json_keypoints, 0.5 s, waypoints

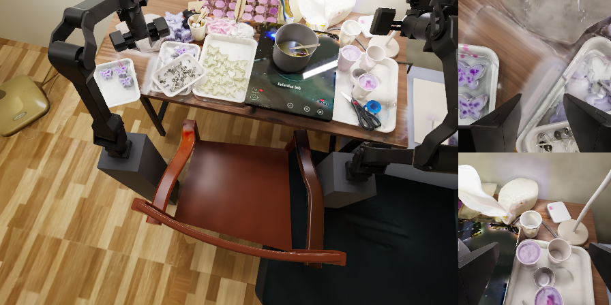R 351 -403 304, 78 -2 -62, 0 -100 2, 86. L 357 363 105, 15 11 -98, 51 -86 -1, 38. Camera -281 15 851, 34 2 -94, 10 -100 2
{"right": {"points": [256.9, -401.1, 378.2, 351.0, -350.1, 302.4, 350.9, -455.9, 304.9]}, "left": {"points": [338.6, 350.5, 222.8, 371.8, 338.3, 104.5, 341.9, 388.3, 105.3]}}

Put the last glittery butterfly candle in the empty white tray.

{"right": {"points": [256.9, -401.1, 378.3, 351.1, -350.3, 302.5, 350.8, -456.1, 305.1]}, "left": {"points": [399.9, 238.4, 211.0, 430.6, 226.5, 91.9, 397.8, 275.3, 93.1]}}
